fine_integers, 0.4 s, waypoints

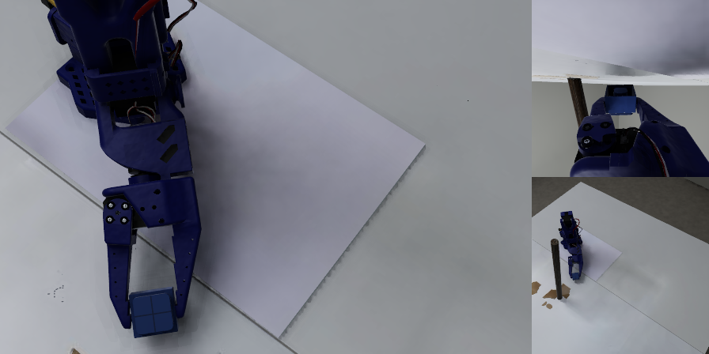R 162 -138 33, 72 -57 -39, 61 79 -2, 30. Camera 321 -194 531, -30 34 -89, 74 67 0
16205,-13794,3329,6402,18962,-4441,3028

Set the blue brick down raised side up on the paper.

15919,-13733,2097,6625,18830,-4344,1380
